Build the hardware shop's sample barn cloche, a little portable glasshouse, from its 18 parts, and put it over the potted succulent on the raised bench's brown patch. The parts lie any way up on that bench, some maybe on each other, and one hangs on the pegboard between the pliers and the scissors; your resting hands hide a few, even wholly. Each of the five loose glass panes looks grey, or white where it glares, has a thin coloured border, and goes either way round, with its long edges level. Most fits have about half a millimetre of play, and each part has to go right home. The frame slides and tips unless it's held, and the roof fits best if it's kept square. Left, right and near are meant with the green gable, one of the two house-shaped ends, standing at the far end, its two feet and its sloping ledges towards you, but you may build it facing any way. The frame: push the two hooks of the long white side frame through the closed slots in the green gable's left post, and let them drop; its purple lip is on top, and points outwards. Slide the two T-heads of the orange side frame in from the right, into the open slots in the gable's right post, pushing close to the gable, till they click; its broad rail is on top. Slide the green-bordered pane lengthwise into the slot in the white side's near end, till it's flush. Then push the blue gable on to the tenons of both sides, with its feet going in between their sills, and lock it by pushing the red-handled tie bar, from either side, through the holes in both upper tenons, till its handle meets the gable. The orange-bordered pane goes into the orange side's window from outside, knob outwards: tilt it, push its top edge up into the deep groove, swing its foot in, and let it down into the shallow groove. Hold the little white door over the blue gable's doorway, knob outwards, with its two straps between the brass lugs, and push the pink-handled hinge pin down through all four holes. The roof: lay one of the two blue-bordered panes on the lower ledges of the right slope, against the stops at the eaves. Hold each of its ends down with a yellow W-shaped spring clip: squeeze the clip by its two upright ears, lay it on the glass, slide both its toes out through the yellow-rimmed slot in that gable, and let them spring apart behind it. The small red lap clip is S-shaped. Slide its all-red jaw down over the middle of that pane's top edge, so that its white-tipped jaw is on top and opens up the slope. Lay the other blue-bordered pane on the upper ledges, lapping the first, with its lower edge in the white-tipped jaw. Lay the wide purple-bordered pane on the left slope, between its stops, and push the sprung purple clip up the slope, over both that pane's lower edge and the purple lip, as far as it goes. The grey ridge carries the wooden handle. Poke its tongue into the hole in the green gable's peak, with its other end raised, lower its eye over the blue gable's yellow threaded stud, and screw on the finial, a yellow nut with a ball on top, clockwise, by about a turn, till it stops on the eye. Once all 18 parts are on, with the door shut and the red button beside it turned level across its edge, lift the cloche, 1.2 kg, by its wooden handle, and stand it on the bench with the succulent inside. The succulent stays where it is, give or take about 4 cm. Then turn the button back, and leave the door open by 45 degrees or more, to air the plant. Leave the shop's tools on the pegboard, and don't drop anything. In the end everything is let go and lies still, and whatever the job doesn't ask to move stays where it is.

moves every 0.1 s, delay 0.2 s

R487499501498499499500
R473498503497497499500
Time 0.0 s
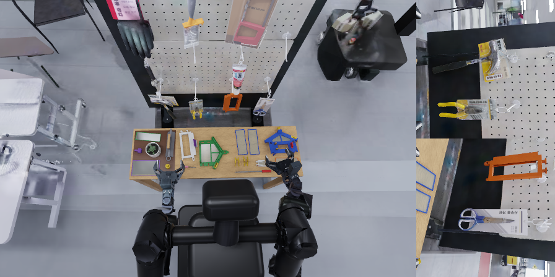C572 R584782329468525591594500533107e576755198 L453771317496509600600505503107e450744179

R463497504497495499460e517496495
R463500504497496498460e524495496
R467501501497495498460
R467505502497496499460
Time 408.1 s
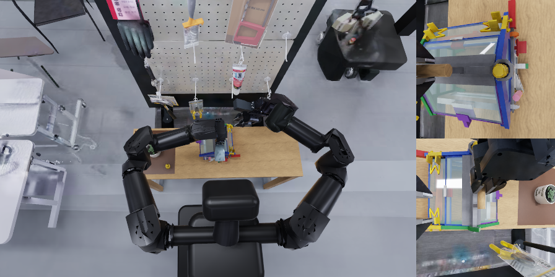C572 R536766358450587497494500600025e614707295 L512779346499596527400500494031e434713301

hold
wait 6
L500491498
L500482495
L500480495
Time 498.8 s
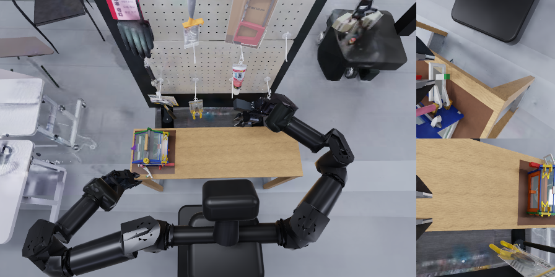C572 R536766358450587497494500600025e614707295 L410797291530594516452501588025e382691218

hold
hold
hold
hold
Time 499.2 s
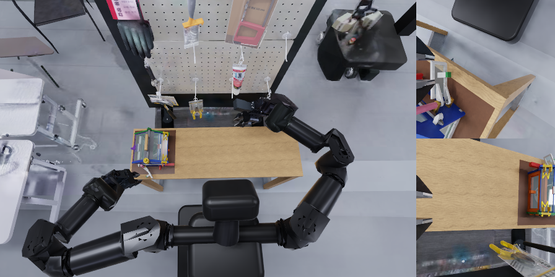C572 R536766358450587497494500600025e614707295 L410797292530594516452500588025e382691218

hold
hold
hold
hold
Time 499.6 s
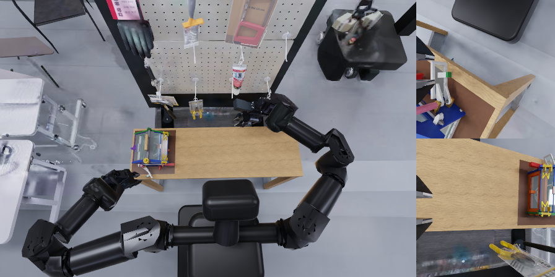C572 R536766358450587497494500600025e614707295 L410797292530594516452500588025e382691218

hold
hold
hold
hold
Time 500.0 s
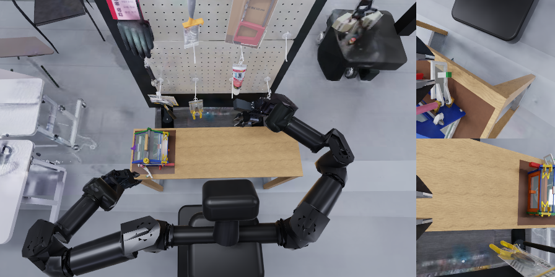C572 R536766358450587497494500600025e614707295 L410797292530594516452500588025e382691218

hold
hold
hold
hold
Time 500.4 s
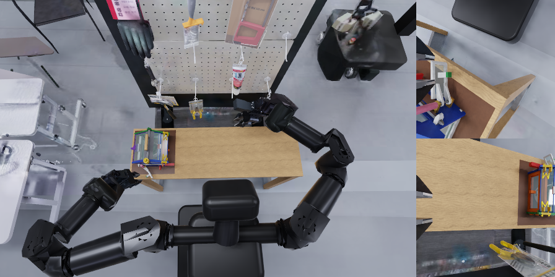C572 R536766358450587497494500600025e614707295 L410797292530594516452500588025e382691218

done
